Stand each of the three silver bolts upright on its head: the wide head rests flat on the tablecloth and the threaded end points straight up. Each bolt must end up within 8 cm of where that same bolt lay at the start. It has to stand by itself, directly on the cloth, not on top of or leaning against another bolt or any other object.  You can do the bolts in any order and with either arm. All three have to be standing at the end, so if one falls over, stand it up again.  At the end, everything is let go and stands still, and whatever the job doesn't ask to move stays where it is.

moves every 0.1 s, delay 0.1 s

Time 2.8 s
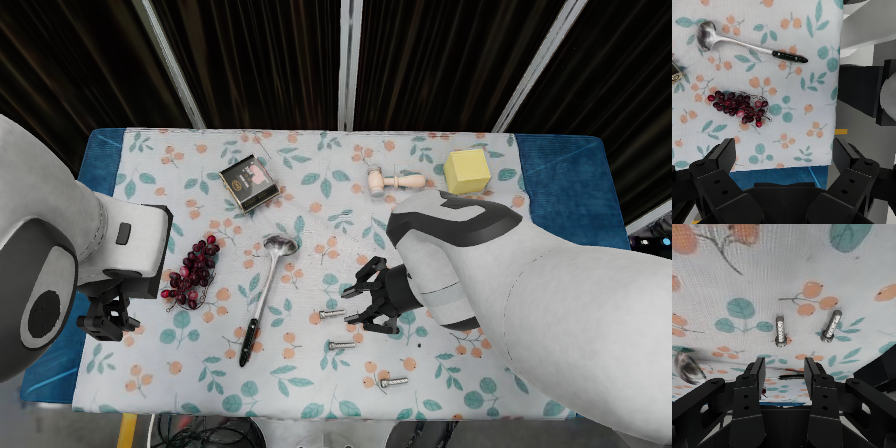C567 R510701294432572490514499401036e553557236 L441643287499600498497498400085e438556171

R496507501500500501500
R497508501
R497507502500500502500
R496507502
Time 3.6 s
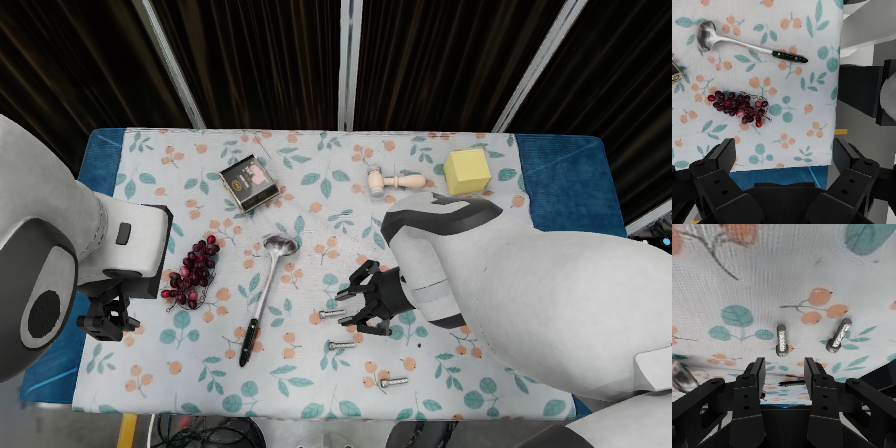C567 R507705294430571489514499401036e550560242 L441643287499600498497498400085e438556171

hold
R500503502
R499506502
R499508502
R499508501501499500500
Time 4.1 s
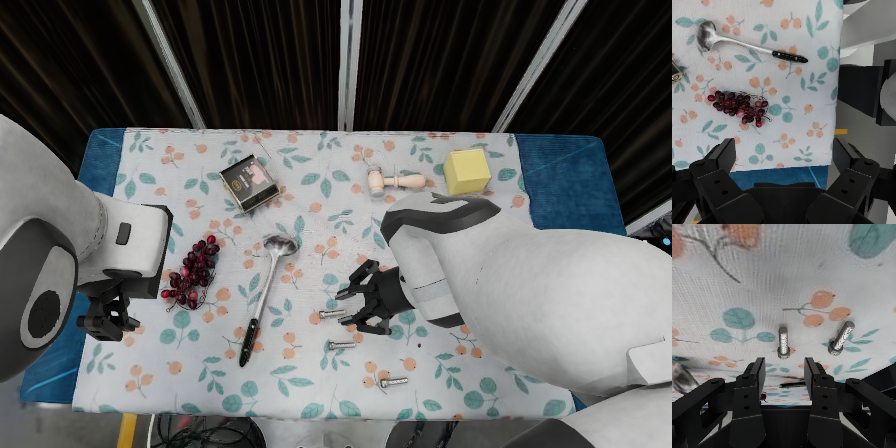C567 R507706295430571490514500401036e550560242 L441643287499600498497498400085e438556171

R499507502
R499506502
R498507501
R497507500
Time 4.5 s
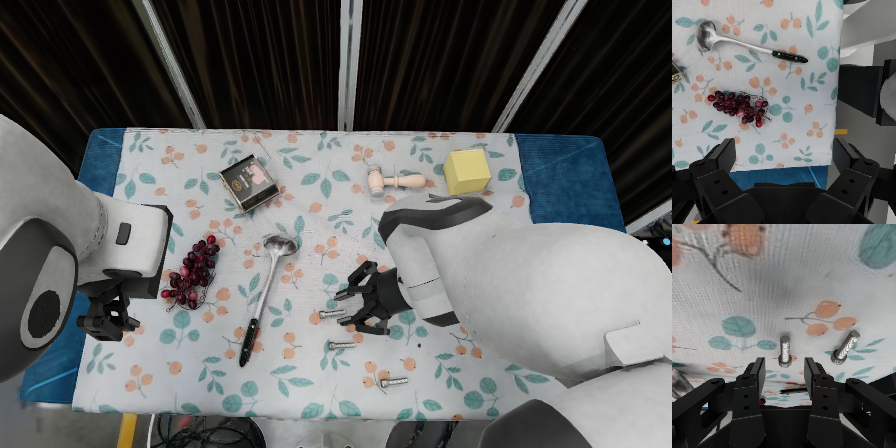C567 R507709295430571490515500401036e549562245 L441643287499600498497498400085e438556171

R497506500
R497506501
R497506501
R498506500
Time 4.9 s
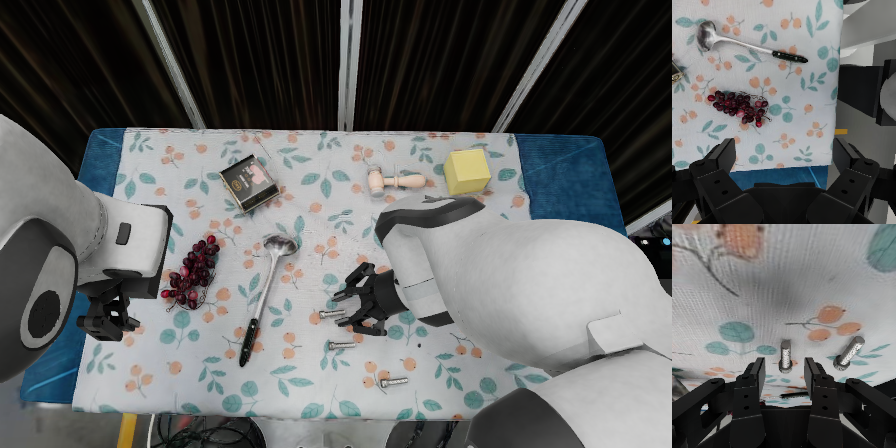C567 R506711295430571490515501401036e548563246 L441643287499600498497498400085e438556171

R500506500
R500505501
R500505501
R500505501
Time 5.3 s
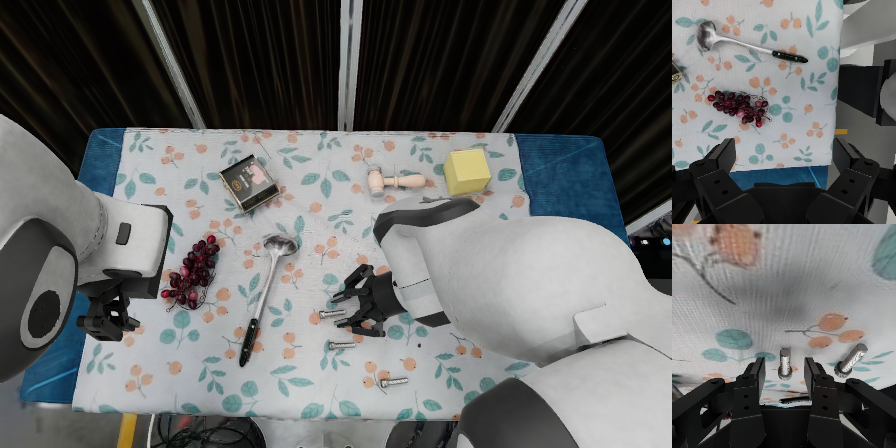C567 R505713295430571490515501401036e547564248 L441643287499600498497498400085e438556171

R500505501
R500505501
R500507501
R500500500
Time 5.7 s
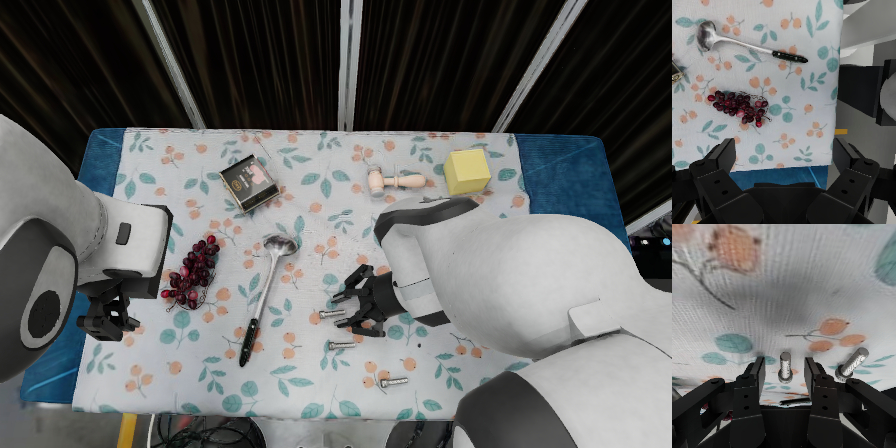C567 R505714295430570490515501401036e547565249 L441643287499600498497498400085e438556171

hold
hold
hold
R500499500500500501464
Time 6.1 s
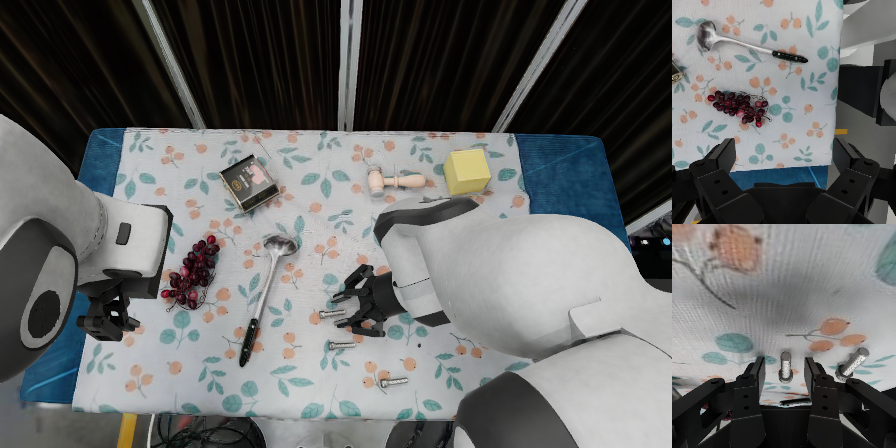C567 R505714295430571490515501401036e547565249 L441643287499600498497498400085e438556171

R500498500500500501464
R500499500500500500468
R500499500500500500477
R500499500500500500487
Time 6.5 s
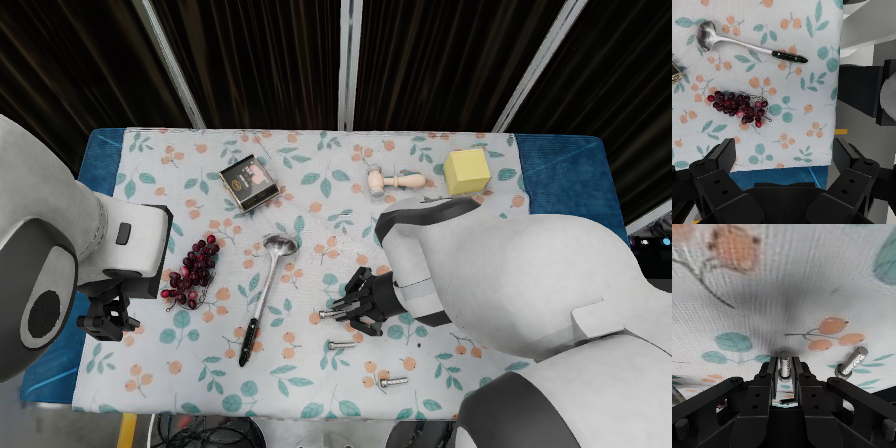C567 R505714295430570490515501401011e547565248 L441643287499600498497498400085e438556171

R500499500500500500491
R500499500500500500491
R500499500500500500491
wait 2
R502494500498502498491
R505487501497503495491
R504485501495506490491
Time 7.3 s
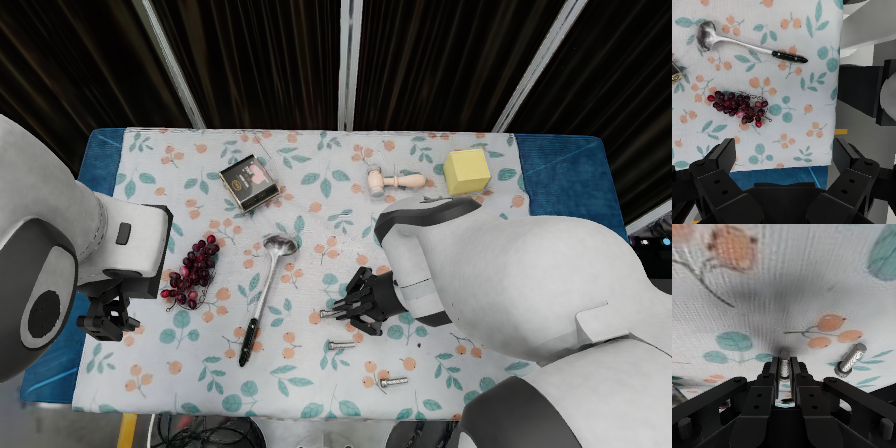C567 R506712295431572490513499401009e547564247 L441643287499600498497498400085e438556171

R502489500493508487491
R501494498492508485491
R501494500492509485491
R502493501492509486491
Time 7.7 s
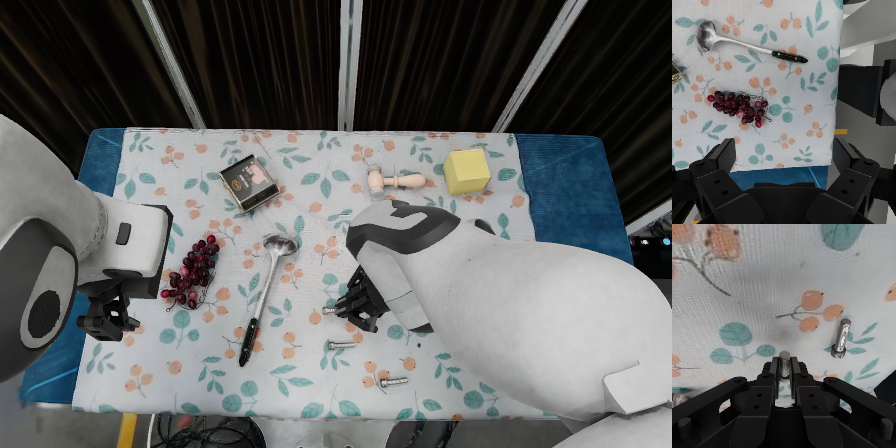C567 R507708296445583490500487401009e547559239 L441643287499600498497498400085e438556171

R501494500492509486491
R501496500491508486491
R500495501492508485491
R500495501492509485491
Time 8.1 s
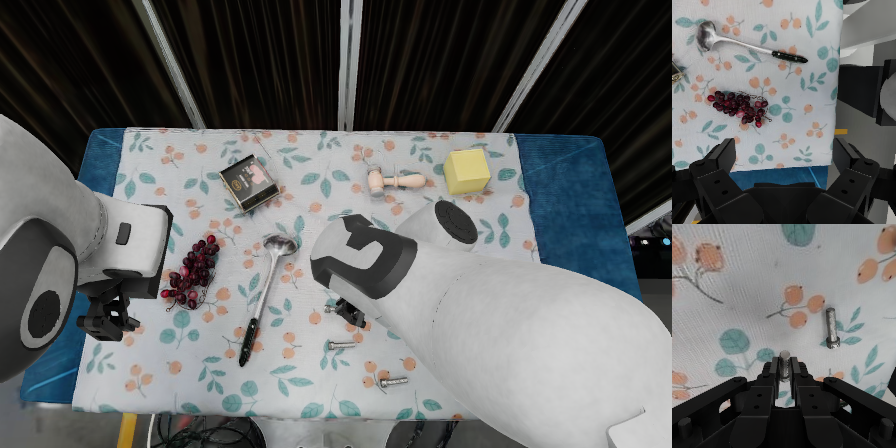C567 R507705296461591486483478404009e545557235 L441643287499600498497498400085e438556171

R500495501492509485491
R499496500491509486491
R499497502492509486491
R499499502492508486491
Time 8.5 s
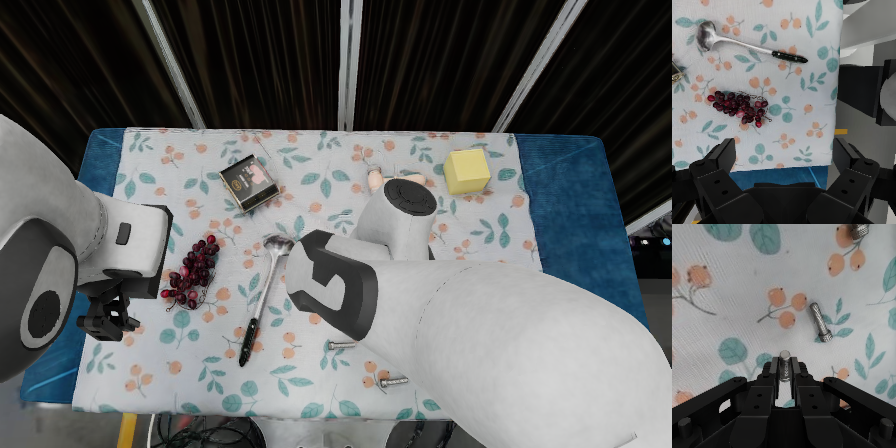C567 R507703296478595479464472411009e543557233 L441643287499600498497498400085e438556171

R498500501492508485491
R498499502491509485491
R498499503491509485491
R498500502491509485491
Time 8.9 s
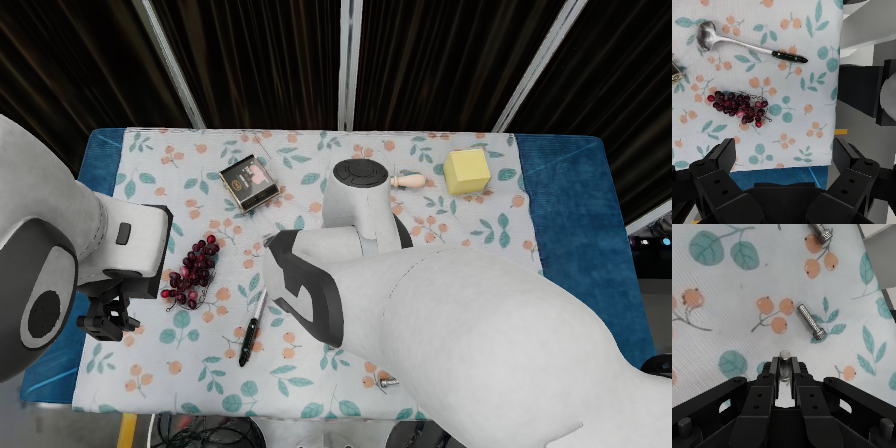C567 R506703295495595469446472420009e538560235 L441643287499600498497498400085e438556171

R498500502492509485491
R497501502492508486491
R498501502492508486491
R498502502492509486491
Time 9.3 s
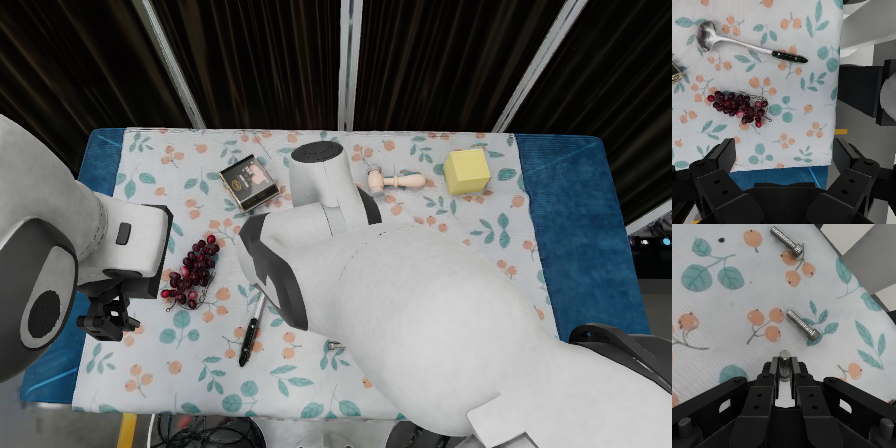C567 R505703295510590458431476432009e532565240 L441643287499600498497498400085e438556171

R497502502492509485491
R497502502491509486491
R497503502491508486491
R498504502491509486491
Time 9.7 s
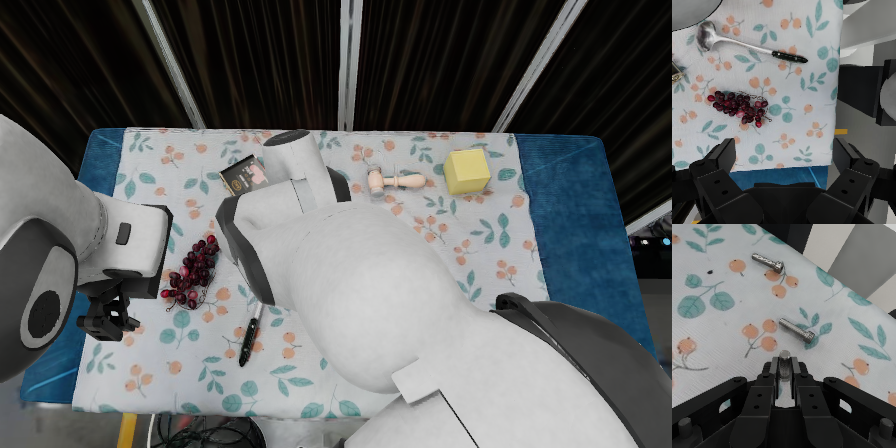C567 R504703295522581446418485445009e524573246 L441643287499600498497498400085e438556171

R497503502492509486491
R497505502493507489491
R498506502494506491491
R498507500494506492491
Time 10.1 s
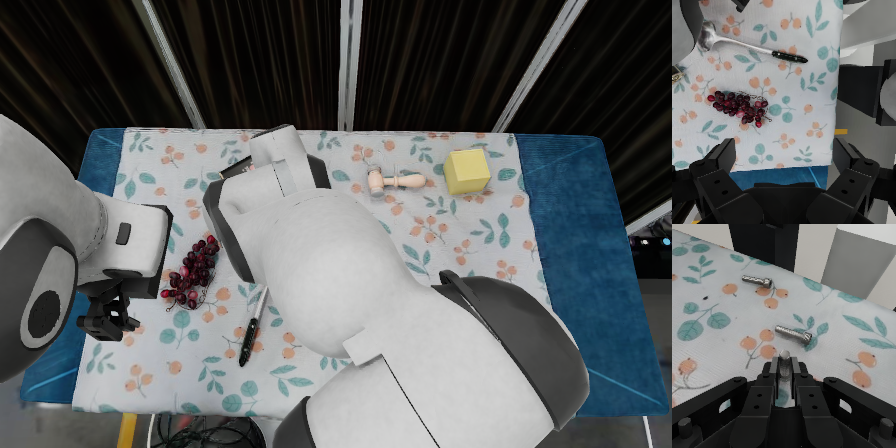C567 R503705295530570435410497456009e519583252 L441643287499600498497498400085e438556171

R498504501497503496491
R498501501
R499498500
hold
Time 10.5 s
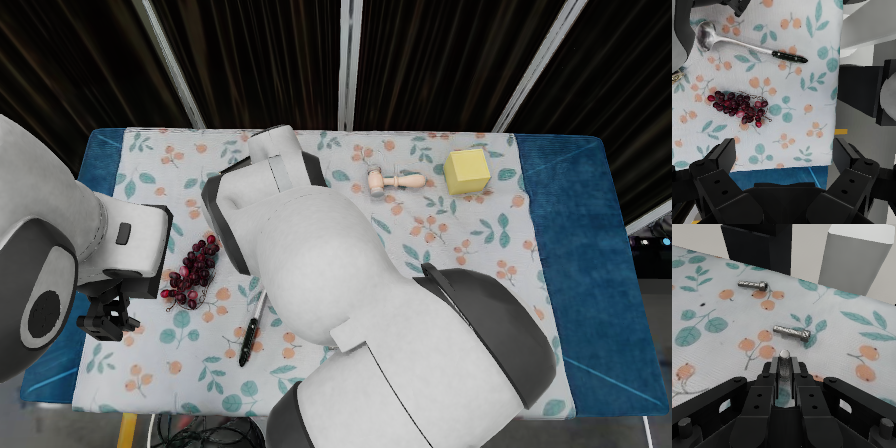C567 R503706296531566432409500459009e517588254 L441643287499600498497498400085e438556171

R501502499
R501502499
hold
hold
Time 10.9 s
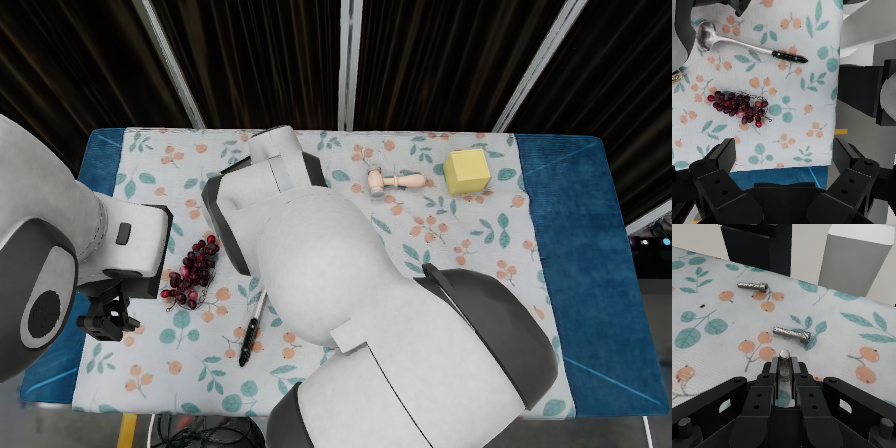C567 R503707295531566431409500459009e517588254 L441643287499600498497498400085e438556171

hold
R500503500
R499506500
R499507500
R499505500499500500491
R499504501
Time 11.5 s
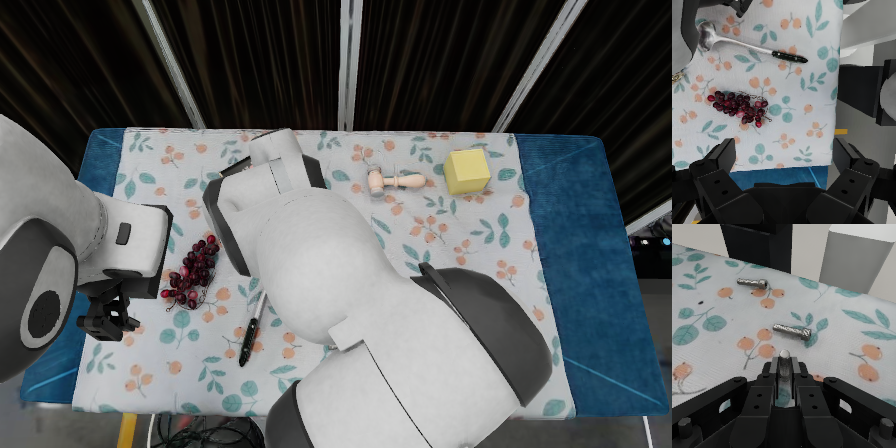C567 R503708295531566431409500459009e517589255 L441643287499600498497498400085e438556171

R500506501
R500508500
R500500500
hold
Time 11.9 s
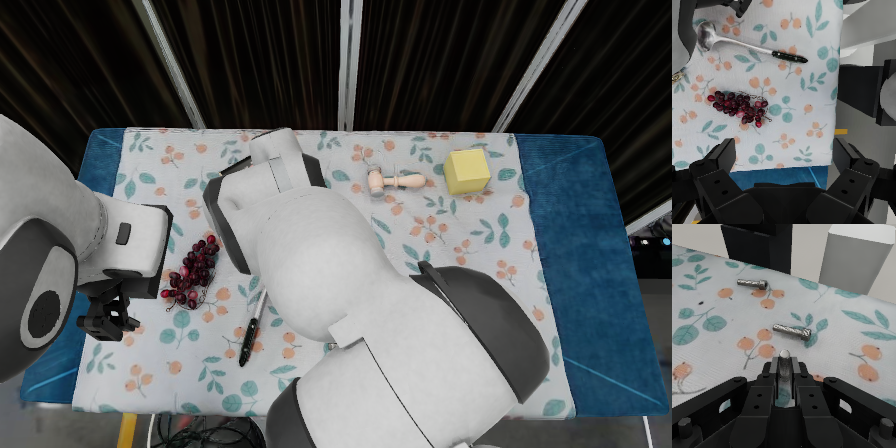C567 R503708296531565431409500459009e517590255 L441643287499600498497498400085e438556171

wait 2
R500500499500500500527
R500500499500500500527
R500500500500500500524
R500500500500500500516
